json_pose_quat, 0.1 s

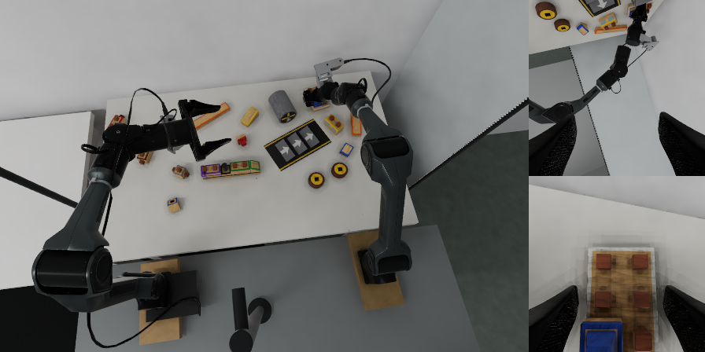R 594 -243 22, 49 11 -87, 23 -97 1, 83. L 333 77 308, 31 -90 -32, 94 23 27, 81. Camera -46 -5 908, 37 -2 -93, -9 -100 -2
{"right": {"position": [0.594, -0.243, 0.022], "rotation": [0.025, -0.960, -0.112, -0.256], "gripper": 0.083}, "left": {"position": [0.333, 0.077, 0.308], "rotation": [0.521, 0.562, 0.585, -0.267], "gripper": 0.081}}

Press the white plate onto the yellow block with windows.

{"right": {"position": [0.594, -0.243, 0.019], "rotation": [0.028, -0.960, -0.111, -0.255], "gripper": 0.041}, "left": {"rotation": [0.521, 0.562, 0.585, -0.266]}}
